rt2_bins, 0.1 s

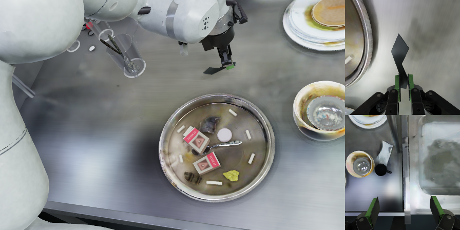R 346 -353 384, 44 1 -90, 3 -100 0, 88. L 616 148 80, 11 -3 -99, 97 24 10, 16. Camera 4 1 721, 51 35 -78, 20 -94 -28

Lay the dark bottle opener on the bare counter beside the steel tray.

0 128 128 128 128 128 128 0 128 128 119 128 128 128 255
